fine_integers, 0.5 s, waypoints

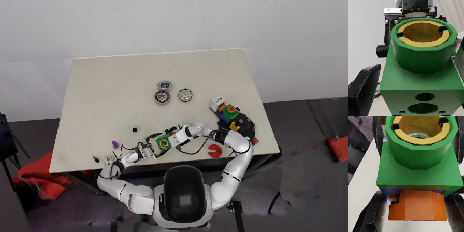R 295 20 144, 7 68 -73, 79 41 45, 63. L 278 61 149, 38 -91 17, -77 -42 -49, 74. Camera -100 35 1049, 49 -3 -87, -5 -100 0
29476,2006,14440,-12297,-23970,-9905,6344,27804,6054,14938,11635,-13130,19813,7423

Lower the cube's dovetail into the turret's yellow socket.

29369,2381,15013,-11987,-23963,-10128,4882,28055,6034,14336,11998,-13178,19614,7413
